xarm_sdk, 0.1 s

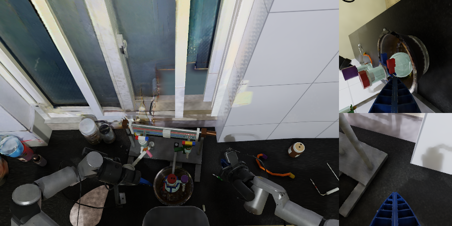R 407 -253 108, 66 26 -70, 37 -93 1, 0. L 308 78 132, -15 -80 -58, 11 57 -81, 0. Camera 45 -24 1316, 45 1 -89, -1 -100 -2
right.set_servo_cartesian([407.0, -253.0, 108.1, 179.4, -45.4, 22.3])
right.set_gripper_position(0)
left.set_servo_cartesian([307.7, 78.2, 132.2, -125.5, 0.3, 169.3])
left.set_gripper_position(0)

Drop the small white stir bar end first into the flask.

right.set_servo_cartesian([404.0, -246.9, 75.4, 185.7, -36.3, 8.7])
left.set_servo_cartesian([307.6, 78.2, 132.1, -125.5, 0.3, 169.2])
